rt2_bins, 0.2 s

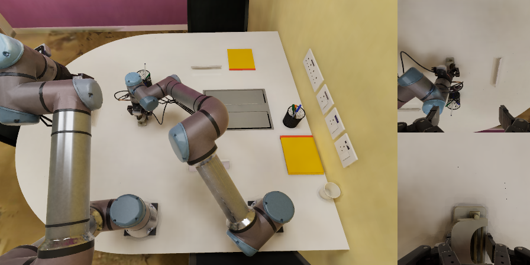R 558 335 16, 0 9 -100, -1 100 9, 50. L 380 429 476, 49 -1 -87, 3 100 0, 87. Camera -160 11 1043, 51 0 -86, -2 -100 -1

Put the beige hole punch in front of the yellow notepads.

0 127 127 143 128 128 128 225 128 128 128 128 128 128 1
